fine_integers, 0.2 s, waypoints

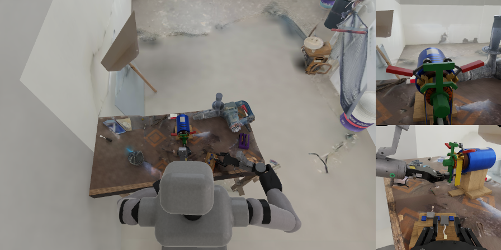R 372 -150 93, 35 92 -16, 93 -36 0, 28. L 456 53 86, 96 -2 -26, -2 -100 1, 9. Camera -120 -3 1292, 52 3 -85, 1 -100 -3
37245,-15046,9317,-16083,-11120,-13750,2794,45641,5312,8647,24829,-96,18972,913

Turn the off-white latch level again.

37245,-15044,9319,-16096,-11107,-13751,2654,45739,5334,8662,24088,1038,18528,176
